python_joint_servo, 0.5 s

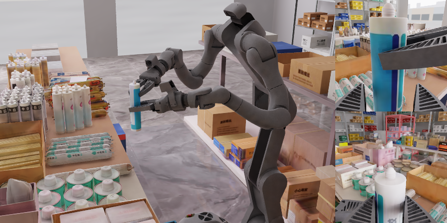R joints -44 -26 -14 -146 42 -63 0, 539 67 287, 67 69 -26, 72 -69 0, 45. L joints 68 26 -8 -143 -25 46 -26, 539 74 223, 74 -63 -25, -65 -76 0, 80. Base. Camera 912 1753 825, -28 -90 -34, -96 30 0
right.servo_j([-0.768, -0.459, -0.239, -2.550, 0.736, -1.092, -0.002])
right.gripper.move(0.045)
left.servo_j([1.183, 0.452, -0.135, -2.493, -0.433, 0.796, -0.457])
left.gripper.move(0.080)
base.move(0.000, 0.000, 0.000)

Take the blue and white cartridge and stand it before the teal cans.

right.servo_j([-0.767, -0.459, -0.239, -2.549, 0.736, -1.089, -0.002])
right.gripper.move(0.034)
left.servo_j([1.185, 0.452, -0.135, -2.493, -0.430, 0.796, -0.454])
left.gripper.move(0.038)
